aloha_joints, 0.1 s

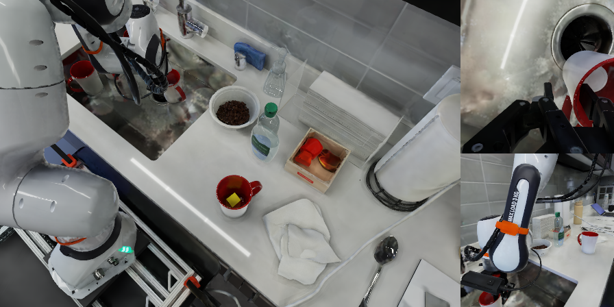R joints 30 38 3 -125 -6 166 103, 456 308 -66, 4 4 -100, 91 42 5, 34. Camera 82 -335 822, 34 29 -90, 66 -75 1
[0.526, 0.660, 0.047, -2.189, -0.106, 2.900, 1.792, 0.39]

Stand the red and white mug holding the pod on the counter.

[0.550, 0.704, 0.023, -2.154, -0.117, 2.928, 1.806, 0.39]
